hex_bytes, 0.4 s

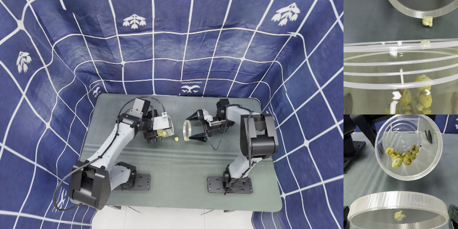R 99 826 414, -96 28 -9, -9 1 100, 94. L -45 826 413, 49 82 30, 19 23 -95, 94. Camera 947, 1 86 51, 100 -1 0

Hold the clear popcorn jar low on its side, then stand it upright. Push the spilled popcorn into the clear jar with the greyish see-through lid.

7EE7CD85481E83080025779F8D88A860964177B27B
